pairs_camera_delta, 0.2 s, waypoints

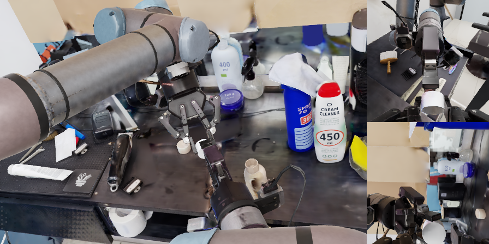R 51 65 902, -28 -61 74, 22 71 67, 53. L 41 49 919, 36 93 -7, -93 35 -5, 35. Camera 844, -23 -72 -66

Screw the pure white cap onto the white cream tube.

R: position x=-2 y=-2 z=+3 rotation rx=-0.1 ry=+0.0 rz=+0.1 grip=-1 | L: position x=+0 y=+0 z=+0 grip=-35
